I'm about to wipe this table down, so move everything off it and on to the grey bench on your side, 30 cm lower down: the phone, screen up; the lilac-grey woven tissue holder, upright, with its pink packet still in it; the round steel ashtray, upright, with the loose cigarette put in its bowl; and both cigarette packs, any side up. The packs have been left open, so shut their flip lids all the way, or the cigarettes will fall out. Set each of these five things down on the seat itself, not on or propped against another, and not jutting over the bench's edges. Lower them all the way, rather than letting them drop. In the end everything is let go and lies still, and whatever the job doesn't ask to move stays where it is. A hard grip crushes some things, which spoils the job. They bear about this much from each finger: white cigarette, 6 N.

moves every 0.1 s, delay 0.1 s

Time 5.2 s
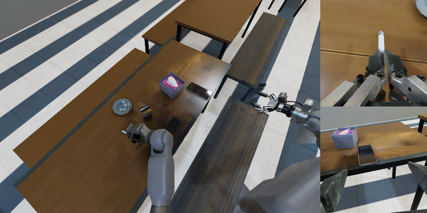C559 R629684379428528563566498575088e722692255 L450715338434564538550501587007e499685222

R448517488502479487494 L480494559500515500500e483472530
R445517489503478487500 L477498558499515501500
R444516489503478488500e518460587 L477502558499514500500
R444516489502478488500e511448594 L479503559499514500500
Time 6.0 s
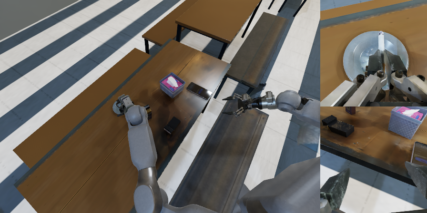C559 R587697370417553519510481598081e730667314 L438713387456564564582499557007e493666251

R436510491504476488500e429515567 L495521498
R434510491503476487500e421509565 L500510499
R435508492503477488500 L501503500e495490498
R439508492503478489500 L501502500e494488498
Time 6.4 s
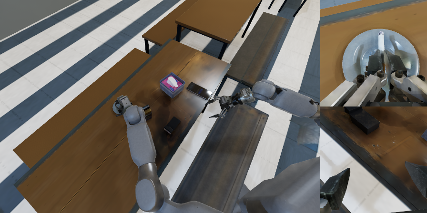C559 R565704365426567495474479594081e705671338 L436719388457565563582500557007e494665254

R441510492503478489500 L497500498
R442511492503479489500 L498500499
R442512492502479488500 L501502499
R443513492502479488500 L501503499
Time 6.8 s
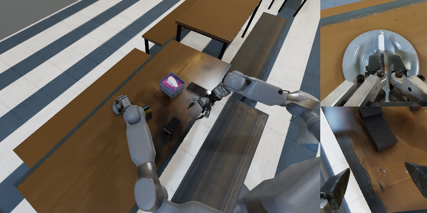C559 R543709361443579476443483580081e673666353 L436718388456565562582501557007e493662254

R454510496502484491500 Le495488499
R467507498502489493500e445472502 Le495487499
R485504501501496496500e473480501 L497497499
R496502503
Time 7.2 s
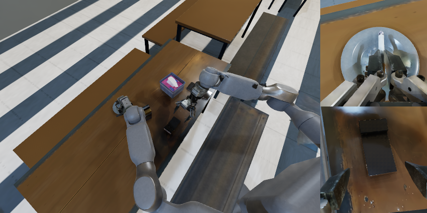C559 R526712358458585467426489566081e646657356 L436719388456565562582501557007e492660254

R500501503
R500501502
hold
hold
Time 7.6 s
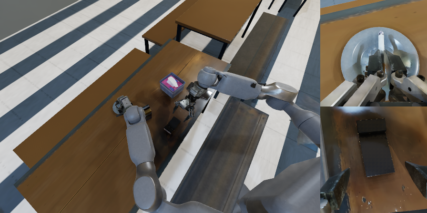C559 R526713358459585468426489566081e644655356 L436719388456565562582501557007e492659254

hold
hold
hold
R498504499
R496508497500499499500
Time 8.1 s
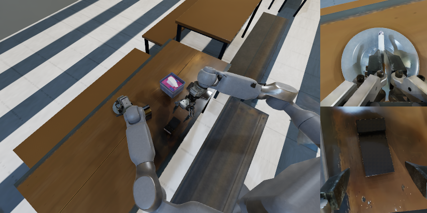C559 R526713359459585468426489566081e644655356 L436719388456565562582501557007e492659254

R492517493 L500505500
R488524490499498499500e486500497 L500510500
R489525489e487499497 L500517500e500499502
R492523494 L501523499e501500503
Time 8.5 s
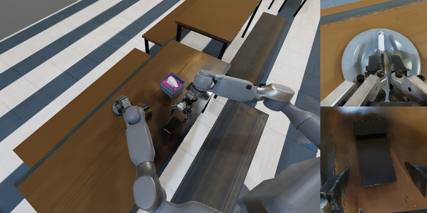C559 R522719356460585466425490565081e640656355 L436720388456564563582500557007e492659254

R494514495 L500517499
R497510495 L500510500
R499506497500500499460 L502507500500501500507
R500503499500500499460e498496501 L502506499500501500507
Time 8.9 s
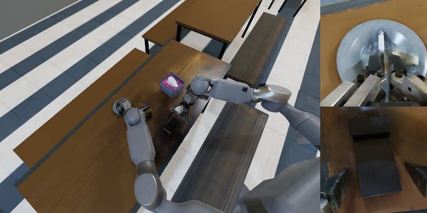C559 R520724355460585467425490565076e638656354 L435725388456564563582501557008e493659255

R500501499500499500460e499495501 L501504499500500500506
R500500501501499500460 L501503499
R500500500500500500460 L501503499
R500500500500500500460 L501503499
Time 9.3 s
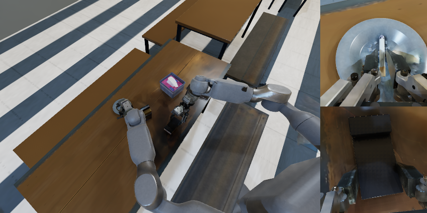C559 R520725354461586466424491564053e637656354 L436725388456564563582501557014e493660255

L501502499
R500497500 L501495499
R500493500 L501489498
R500483500 L503474497
